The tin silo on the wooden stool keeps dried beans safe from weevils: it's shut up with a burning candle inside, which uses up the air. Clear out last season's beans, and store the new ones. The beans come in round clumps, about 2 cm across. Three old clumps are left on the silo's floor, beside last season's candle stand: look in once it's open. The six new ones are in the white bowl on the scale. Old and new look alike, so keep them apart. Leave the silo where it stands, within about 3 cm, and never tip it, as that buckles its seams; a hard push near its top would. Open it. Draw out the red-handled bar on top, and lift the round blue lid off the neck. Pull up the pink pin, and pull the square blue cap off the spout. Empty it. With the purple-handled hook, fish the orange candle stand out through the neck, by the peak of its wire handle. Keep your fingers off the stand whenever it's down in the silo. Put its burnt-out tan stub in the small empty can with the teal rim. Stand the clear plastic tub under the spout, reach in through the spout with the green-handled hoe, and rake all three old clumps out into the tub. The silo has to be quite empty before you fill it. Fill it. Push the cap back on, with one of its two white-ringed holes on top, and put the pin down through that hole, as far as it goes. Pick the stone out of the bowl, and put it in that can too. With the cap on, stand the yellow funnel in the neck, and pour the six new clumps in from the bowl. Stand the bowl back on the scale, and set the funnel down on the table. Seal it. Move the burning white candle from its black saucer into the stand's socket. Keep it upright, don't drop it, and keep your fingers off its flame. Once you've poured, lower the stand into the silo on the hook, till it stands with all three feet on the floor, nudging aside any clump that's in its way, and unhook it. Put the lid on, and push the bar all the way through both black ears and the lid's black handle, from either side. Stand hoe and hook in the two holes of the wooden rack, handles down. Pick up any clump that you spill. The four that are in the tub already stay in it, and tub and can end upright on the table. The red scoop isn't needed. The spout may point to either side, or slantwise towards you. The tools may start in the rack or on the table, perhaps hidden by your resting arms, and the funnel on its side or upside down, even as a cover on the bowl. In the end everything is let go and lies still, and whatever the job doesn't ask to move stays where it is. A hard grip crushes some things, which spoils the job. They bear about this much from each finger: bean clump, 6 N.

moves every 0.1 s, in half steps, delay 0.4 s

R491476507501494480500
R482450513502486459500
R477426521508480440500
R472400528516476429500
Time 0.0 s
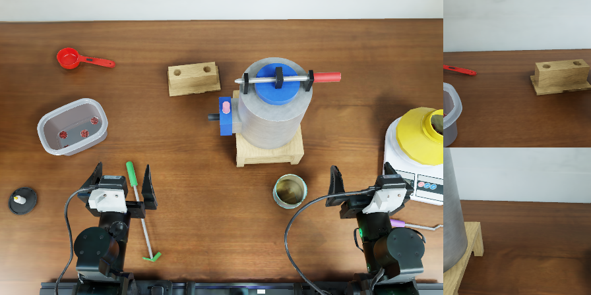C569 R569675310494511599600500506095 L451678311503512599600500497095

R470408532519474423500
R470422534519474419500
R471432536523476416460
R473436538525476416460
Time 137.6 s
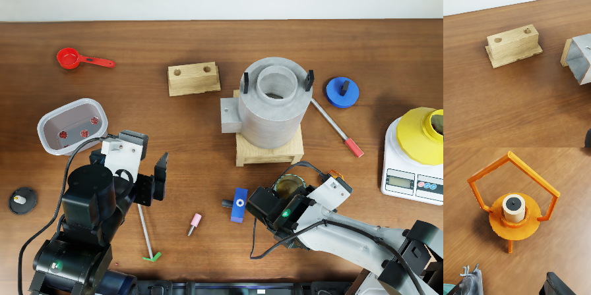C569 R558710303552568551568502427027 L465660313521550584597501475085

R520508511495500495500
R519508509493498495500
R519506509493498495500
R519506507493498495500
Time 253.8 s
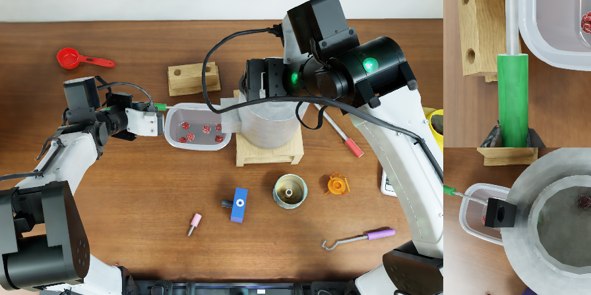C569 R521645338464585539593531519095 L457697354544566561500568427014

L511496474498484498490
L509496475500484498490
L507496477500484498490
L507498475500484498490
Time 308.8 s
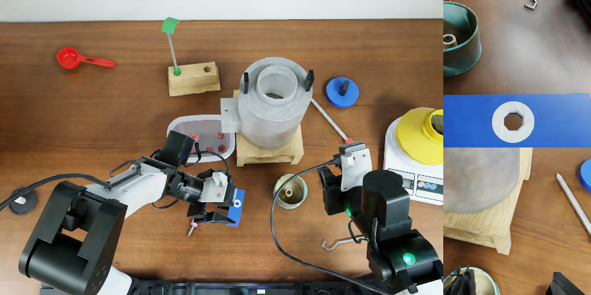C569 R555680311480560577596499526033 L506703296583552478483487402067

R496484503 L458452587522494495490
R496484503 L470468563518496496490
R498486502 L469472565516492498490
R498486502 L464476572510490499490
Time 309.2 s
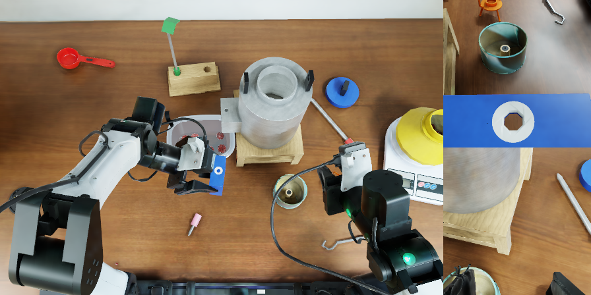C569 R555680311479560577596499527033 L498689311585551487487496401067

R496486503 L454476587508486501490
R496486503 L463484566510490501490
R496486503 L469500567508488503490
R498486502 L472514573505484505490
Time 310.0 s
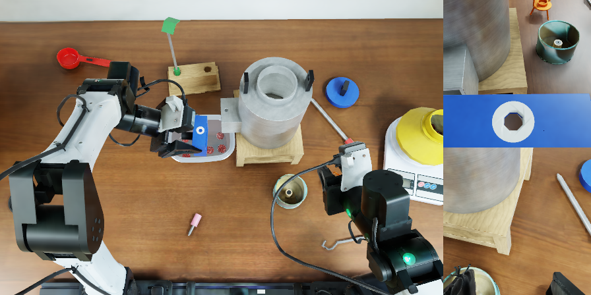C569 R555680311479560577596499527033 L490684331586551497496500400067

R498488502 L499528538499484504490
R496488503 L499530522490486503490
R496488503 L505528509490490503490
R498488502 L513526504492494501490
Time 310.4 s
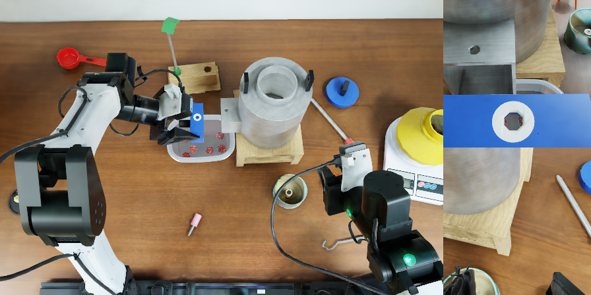C569 R555679311479560577596499527033 L488688341585553505504503400067

R498488502 L516522500492496501490
R498488502 L512520498492496501490
R498488502 L510518499494496503490
R498488502 L510516501
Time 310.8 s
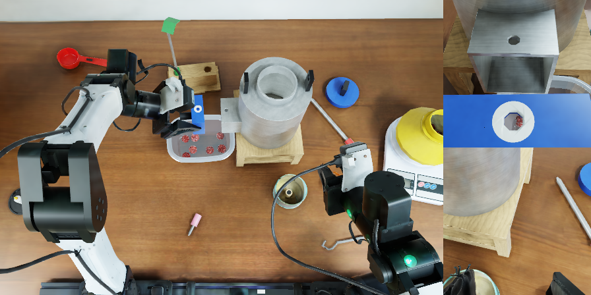C569 R555679311479559578596499527033 L489690344584553509509502400067

R496488503 L512516500
R496488503 L512516500
R498488502 L508516497
R498488502 L501516496
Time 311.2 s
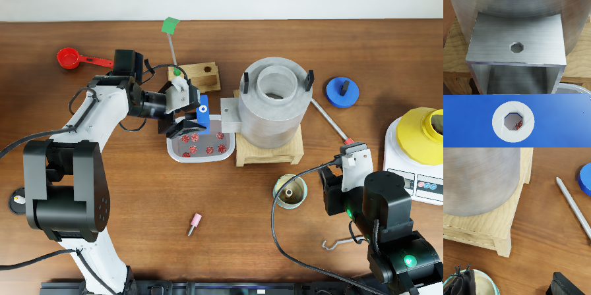C569 R555679311479559578596499527033 L491691345584554509510500400067

R498488502 L498514498
R498490502 L498512498
R498490502 L498512498
R496490503 L498512498
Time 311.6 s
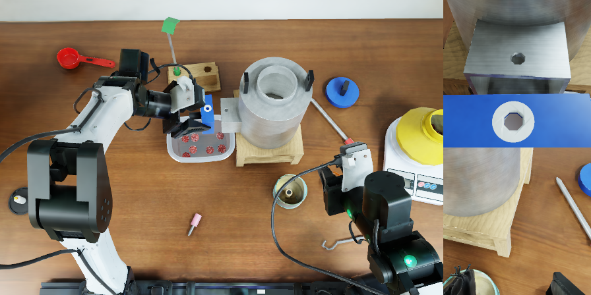C569 R555679311479559578596499527033 L493692345584554508510500401067

R496490503 L498512498
R498490502 L498512498
R498490502 L498510498
R498490502 L498508500
R498490502 L498504500
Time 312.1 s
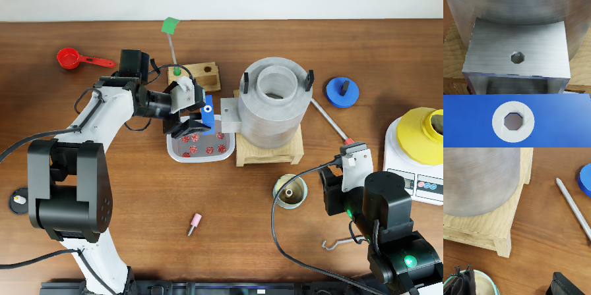C569 R555679311479559578596499527033 L493692345584554509511499401067

R498490502
R496490503
R496490503
R498490502
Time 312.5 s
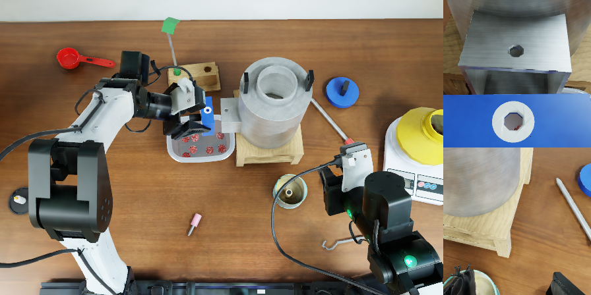C569 R555679311479559578596499527033 L493693345583555509511499401067

R498490502
R498490502
R498490502
R498490502
R496490503
R496490503
R498490502
R498490502
R498490502
R498490502
R498490502 L506500501
R498490502 L510498501500502500490
R498490502 L516498498498502502490
R498490502 L520498497
R498490502 L520498499
R498490502 L514496502
R498490502 L512496502
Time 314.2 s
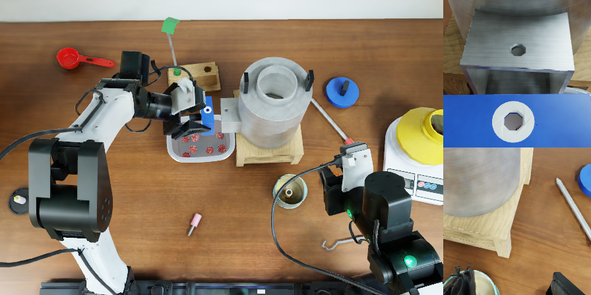C569 R555679311479559578596499527033 L493693345583555509510500401067

R498490502 L512496502
R498492502 L512496502
R498492502 L512496500
R498492502 L512496500
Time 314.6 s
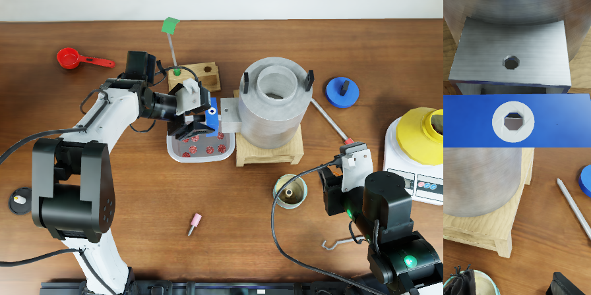C569 R555679311479559578596499527033 L495694344583555508510499400067

R500492502 L512496500
R500492502 L512498500
R498492502 L512498500
R498492502 L514498500
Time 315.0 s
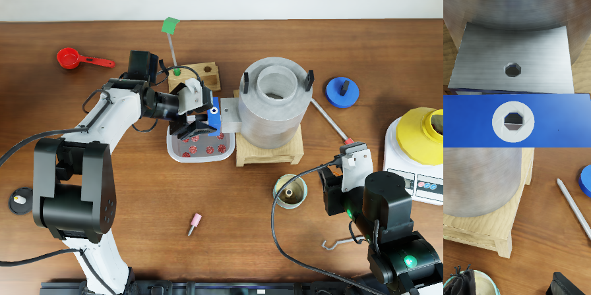C569 R555679311479559578596499527033 L497693345583555508510499401067

R500492502 L514498498
R500492502 L510498499
R498492502 L510496497
R498492502 L510496497
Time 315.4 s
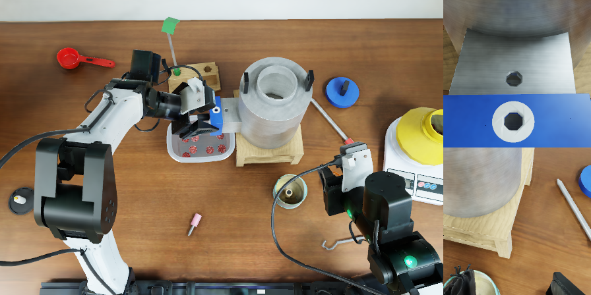C569 R555679311479559578596499527033 L498693345583555508510500401067

R498492502 L508496497
R500492502 L508496497
R500492502 L510496497
R498492502 L508496497
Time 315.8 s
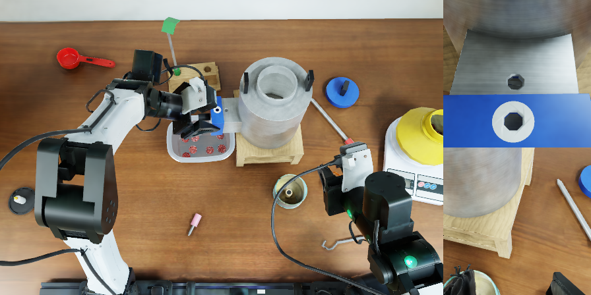C569 R555679311479559578596499527033 L498694345582556508511499401067

R498492502 L508496497
R498492502 L508496497
R500492502 L508496497
R500492502 L508496497
R500492502 L508496497
R500492502 L508496497
R498492502 L506496499
R498492502 L504494497
R500492502 L504494497
R500492502 L504494497
R500492502 L504494497
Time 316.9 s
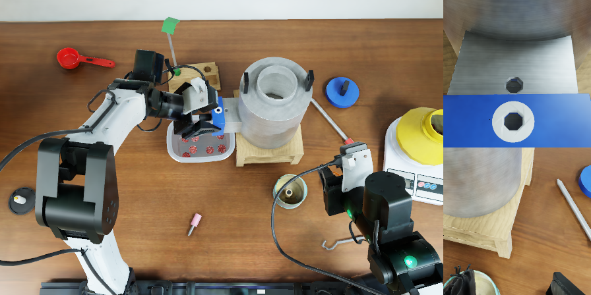C569 R555679311479559578596499527033 L499694345582556508511499401067

R500492502 L504496497
R500492502 L504496497
R498492502 L504496497
R498492502 L504496497
R500494502 L504496499
R500494502 L504496499
R500494502 L504496497
R498494502 L502496500
R498496502 L502498502500500500490
L501498504
L501500504500498502490
L499500506
L499502506
L495504509501496504490
L495504509503496504490
L495504509
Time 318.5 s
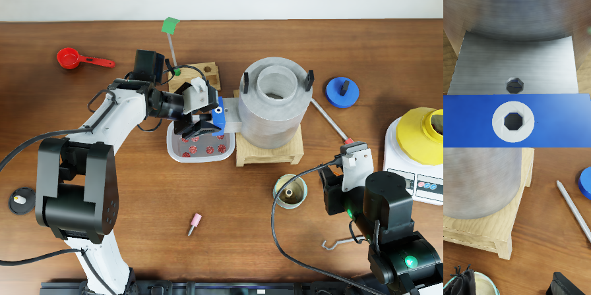C569 R555678311478558579596499527033 L499694345582556508511499401067

L493504507
L491504507
L491504507
L495504507
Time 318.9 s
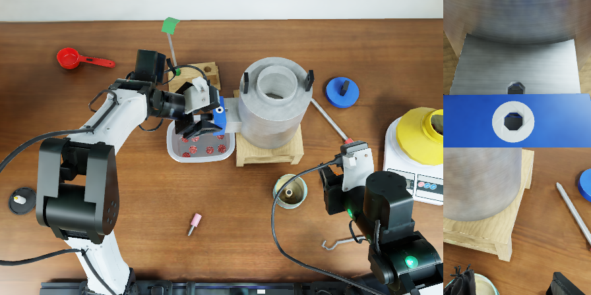C569 R555677311478558579596499527033 L499694345582556509511499401067

L499504508
L500500500500500500490
hold
hold
hold
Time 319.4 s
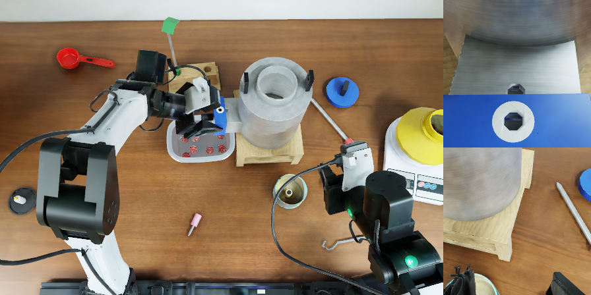C569 R555678312478558579596499527033 L500694345582556509511499401067

L504500501499506496490
L508500501499514490490
L514500502498514488490
L500500500500500500490
L500500500500500500490
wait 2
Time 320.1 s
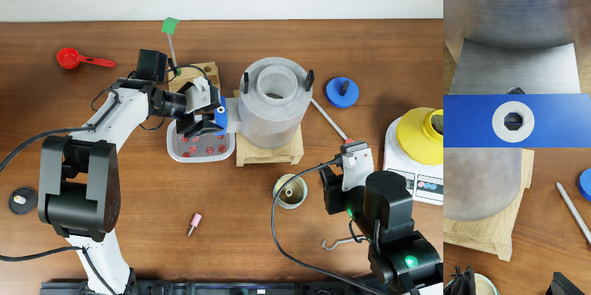C569 R555678312478558579596499527033 L500694345583555506509498400067

hold
L502500498498502500490
L508500499500506498490
L512500500499506496490
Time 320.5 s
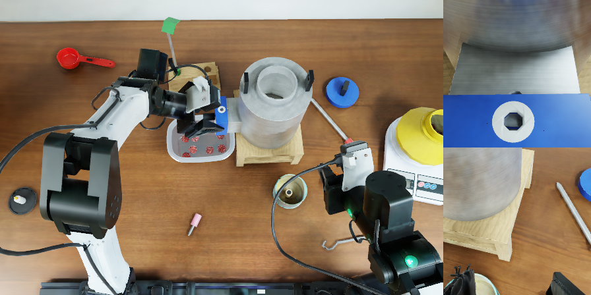C569 R555678312478558579596499527033 L501694345584554505507498400067

L516498502499506496490
L520500501499506494490
L524500501499506494490
L528500500499506492490
L532500500499508492490
L528500500497506492490
L518500499497504494490
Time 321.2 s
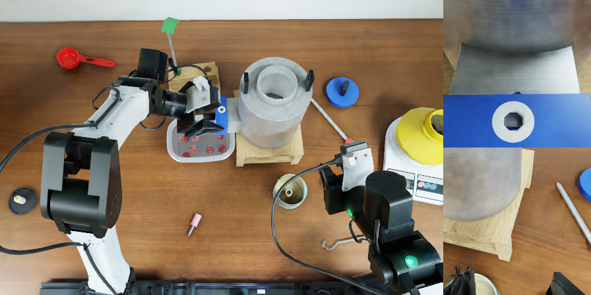C569 R555678312478558579596499527033 L501694345584554505507498400067

L514500500497502494490
L514500500497502494490
L512500498497504496490
L500500500500500500490
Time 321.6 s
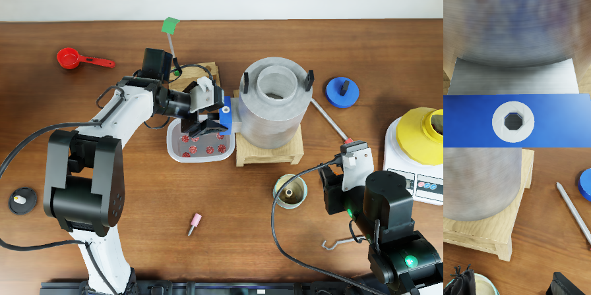C569 R555678312478558579596499527033 L503694345585552504505499400067

hold
hold
hold
L504500499498502498490
L508500499
L512500498497502496490
L516500500497504494490
L516500500497504494490
L514500500497504494490
L514500500497504494490
L514500500497504494490
L514500500497502494490
L514500500497504494490
L500500500500500500490
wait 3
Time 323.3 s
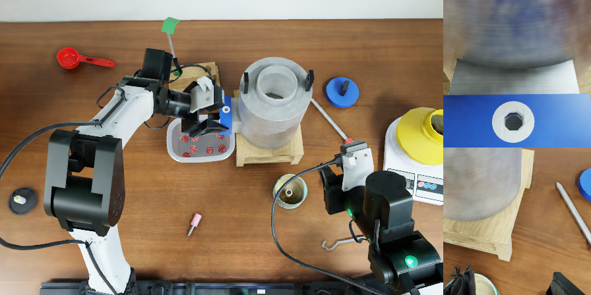C569 R555678312478558579596499527033 L503694345586551503505499400067

L500500500500500500529
L500500500500500500529
L500500500500500500524
hold
hold
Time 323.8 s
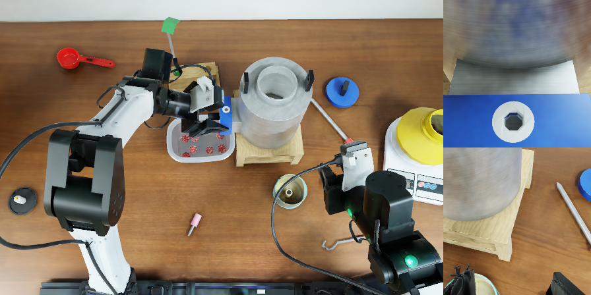C569 R555678312478558579596499527033 L503694345586551503505498400071

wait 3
L494476501
L490450499504500499500
L486426504508500497500
L486400512516500496500
L486386514522500495500
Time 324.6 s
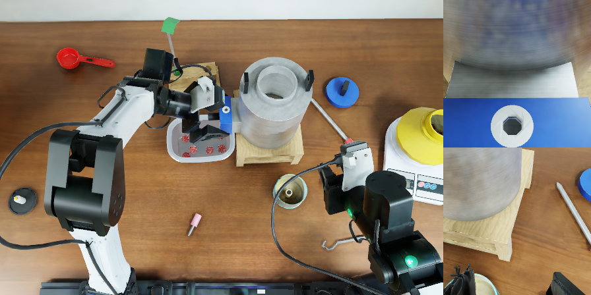C569 R555678312478558579596499527033 L504694345586552502505497400094

L482384515523500493500
L482412515521500493500
L486440512518500496500
L486446500504488514500
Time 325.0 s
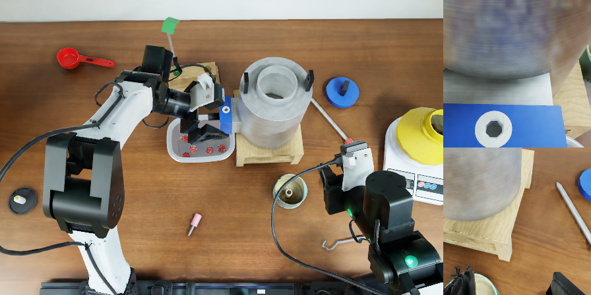C569 R555678312478558579596499527033 L503687343585552500504492400094

L484438488492476529500
L478432475484464545500
L479434463479456553500
L476460443472454560500
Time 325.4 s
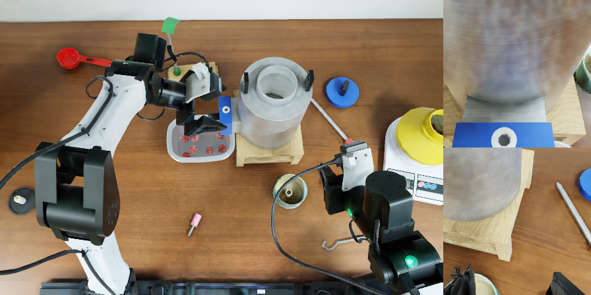C569 R555678312478558579596499527033 L502681343586552501505493400094

L468484432471450565500
L461512421469448567460
L456528413471446567460
L450558402467446567460
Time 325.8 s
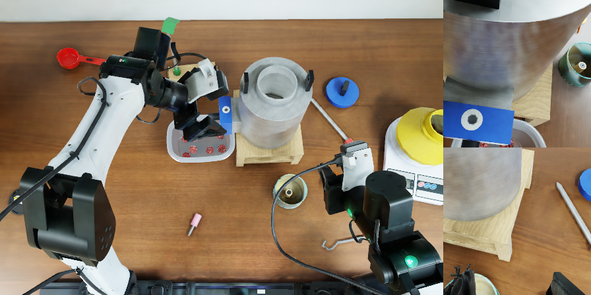C569 R555678312478558579596499527033 L500674334570571502523481405094

L446578401467446569477
L446594407468446571488
L447598412470446571500
L449604424472444571500
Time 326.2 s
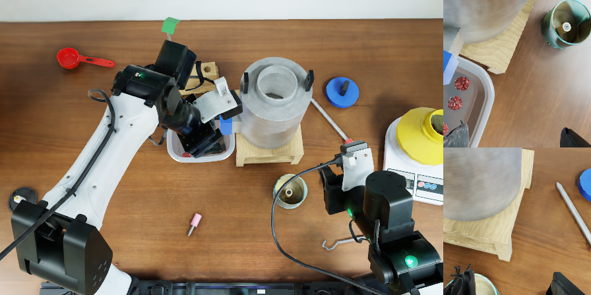C569 R555678312478558579596499527033 L498678318543590497548474416044

L450614432472444571500
L454612446471450567500
L458600457476454562500
L469560480490470542500
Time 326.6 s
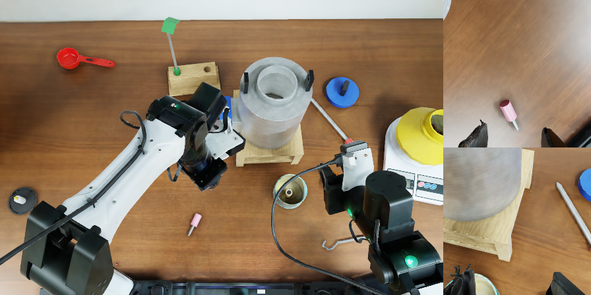C569 R555678312478558579596499527033 L493693302513598485573480435033

L477528491500482526500
L484506502506492513500
L486504504505498509500
L486504504505500507500
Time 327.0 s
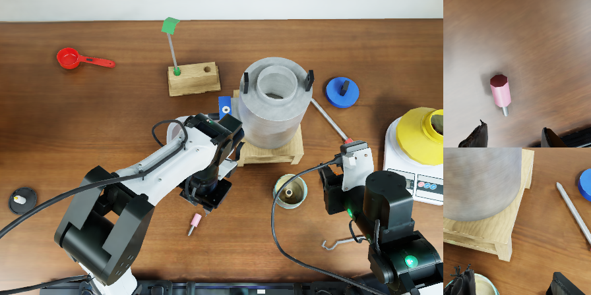C569 R555678312478558579596499527033 L489710293490594466589494455033

L486502502505502507500
L486502502503502508500
L486502502503502508500
L486502502503502508500
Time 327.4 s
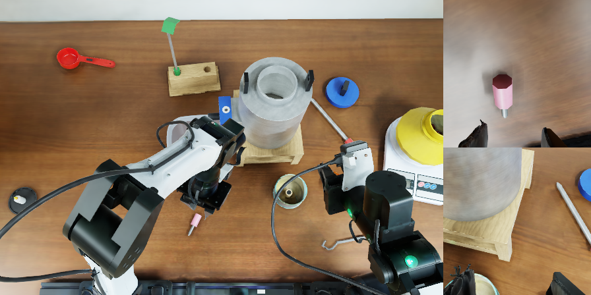C569 R555678312478558579596499527033 L488710293488593466591496459033

L488504504505502507500
L488504504505502507500
L488502502505502507500
L486502502503502508500
L486502502503502508500
L486502502503502506500
L488504504505502505500
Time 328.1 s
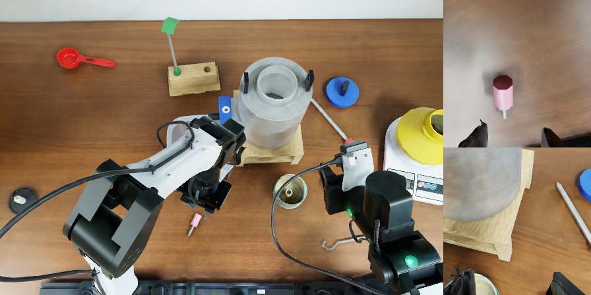C569 R555678312478558579596499527033 L488710293488594467591497459033

L488504504505502505500
L486502502503502508500
L486502500503502508500
L486502502503502506500
L486502504503502506500
L486502502503504506500
L486504504503504506500
L486504504505504505500
L486502502503502506500
L483518496503504508500
L481536493503504508500
L478544489503504508500
L478542487501506508500
L478534489499506508500
L481522493501506508500
L483520492501506508500
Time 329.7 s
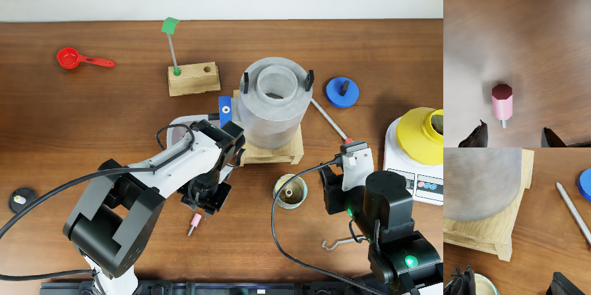C569 R555678312478558579596499527033 L488714292489594468591497459033

L483518494501506508500
L483520494501506508500
L481522495501506508500
L481522493501506508500
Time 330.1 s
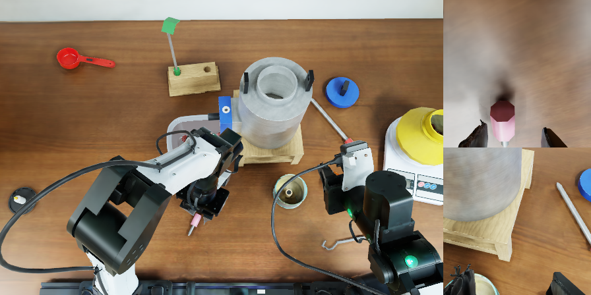C569 R555678312478558579596499527033 L487718291489594467591497459033

L481520493501506508500
L483514494501506508500
L484510498501506508500
L484508498503504508500
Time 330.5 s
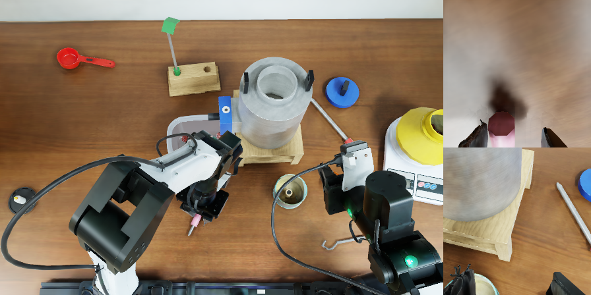C569 R555678312478558579596499527033 L487721290488594467591497459033

L484506500503504508500
L484504500503504508500
L486504500503506508500
L486504500503506506500
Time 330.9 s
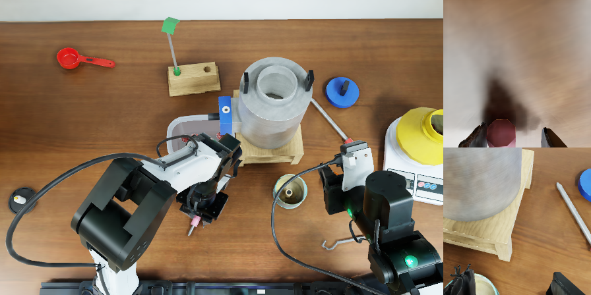C569 R555678312478558579596499527033 L487722290488594467591497459033

L486504500503506506500
L486504500503504506500
L486504500503504506500
L486504500503504506500
L486502500503504508500
L486502500503504508500
L488502502503504506500
L490502501503504504500
L490502499501504504500
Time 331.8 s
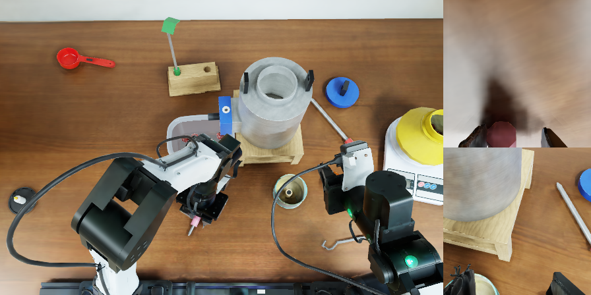C569 R555677312478558579596499527033 L486722290488594467591498459033

L490502499501504504500
L490502499
L490502501
L490502499
L490502499
L490502499
L490502499
L490502499
L490502499
L490502499501504504467
L490502499501504504467
L498502498500502500487
L498502498500502500487
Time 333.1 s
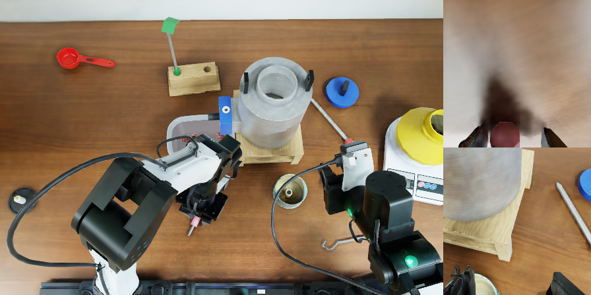C569 R555677312478558579596499527033 L486722290487594468591498458033

L498502498500502500487
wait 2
L498478498
L498456498
L501434504505502495490
L508418517516504486490
L510402541531510465490
L502392556544516451490
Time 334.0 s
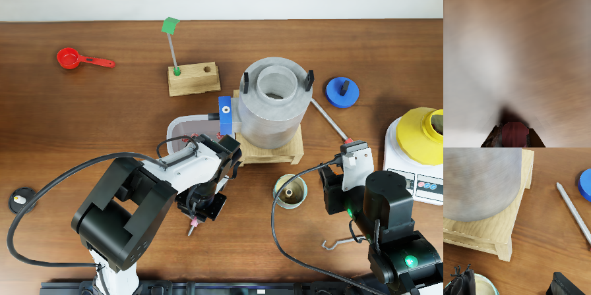C569 R555677312478558579596499527033 L484721288483592466590501457014

L494386572547522443490
L486392573544528441490
L489402578542534442490
L496402585546538439490
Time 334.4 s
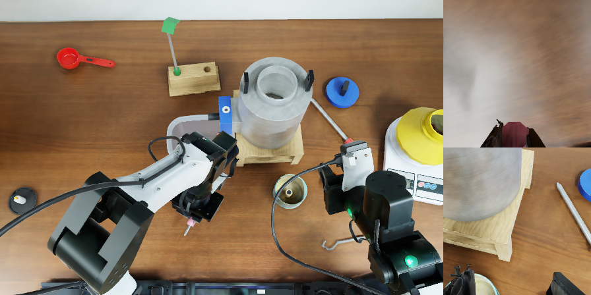C569 R555677312478558579596499527033 L484708292493597478588496453014

L507400592550542436490
L516392599554544436490
L522396596558546435490
L525398595560546435490
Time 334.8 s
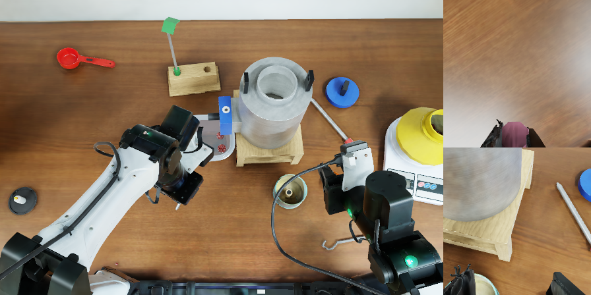C569 R555677312478558579596499527033 L479695304520598499581483444014

L531410589560546437490
L534418584558544437490
L537430576558542437490
L538432569560540437490
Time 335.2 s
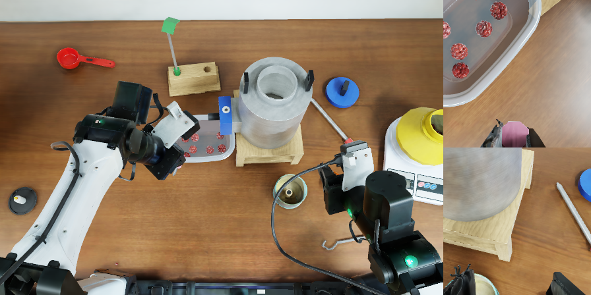C569 R555677312478558579596499527033 L479683320549585518564479427014

L538444553554538440490
L537460531543534446490
L525478505521526461490
L512482488505516475490
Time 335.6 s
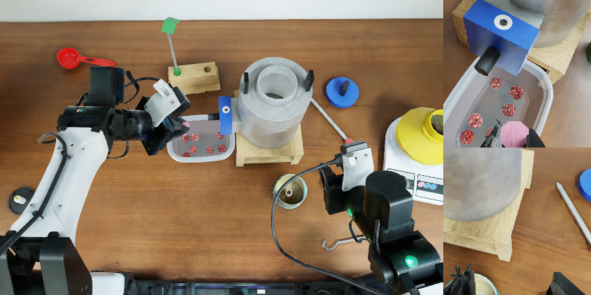C569 R555677312478558579596499527033 L483676336574560530545490411014

L503480490502510486490
L499484494503506490490
L495486497503504492490
L495488497503502492490
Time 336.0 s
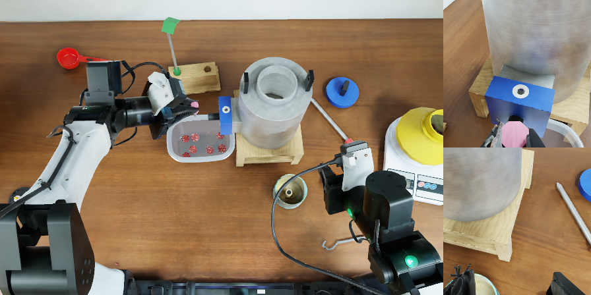C569 R555677312478558579596499527033 L488673341587539529532498405014

L494488499503502494490
L494490499501502494490
L494488499501502494490
L494488499501502494490
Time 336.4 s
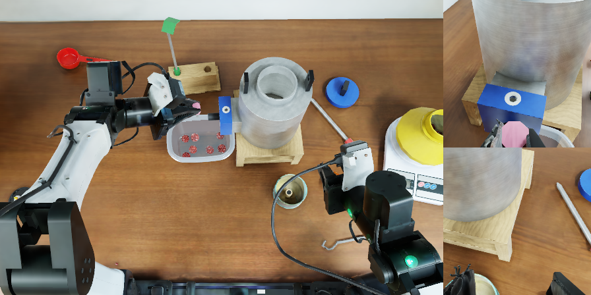C569 R555677312478558579596499527033 L489673340589537528530499405014

L494488499501502494490
L494488499501502494490
L496490499
L500492500
L500494500
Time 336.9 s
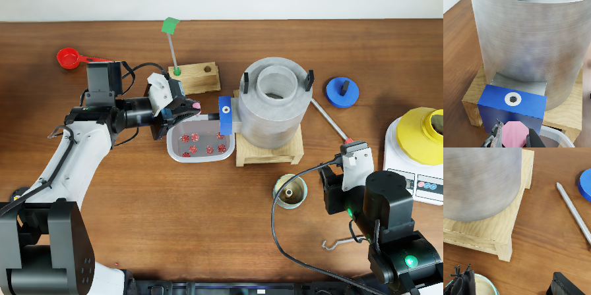C569 R555677312478558579596499527033 L488673340589537528530499405014

L500496502
L498496502
L498496502
L498496502
